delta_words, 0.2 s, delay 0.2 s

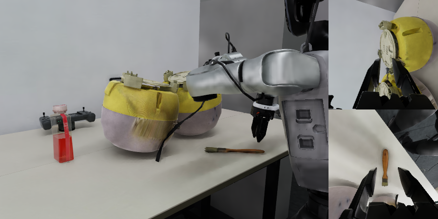R 290 262 820, -14 99 0, -9 -1 -100, 45. L 141 70 921, -26 24 94, 22 96 -18, 24. Camera 319, 0 21 98, 100 0 0

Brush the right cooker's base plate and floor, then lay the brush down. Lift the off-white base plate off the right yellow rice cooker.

R left 8 down 40 away 4 ccw 1 close 2 L right 5 down 27 away 9 tipaway 11 tipleft 4 close 1
